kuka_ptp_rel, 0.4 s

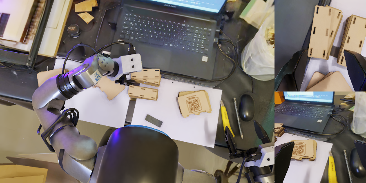R joints 12 -15 -72 -39 24 48 81, 165 -272 149, 88 39 -26, 39 -92 -6, 82. L joints -57 60 -32 -26 -42 72 -38, 268 70 76, 18 -55 -82, -94 -34 2, 50. Camera 103 27 761, 16 3 -99, 21 -98 1

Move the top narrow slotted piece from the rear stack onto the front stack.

L: PTP_REL {A1 -3.13, A2 -2.19, A3 -4.15, A4 3.49, A5 2.23, A6 -1.70, A7 -1.96}
L: GRIP(49.1)
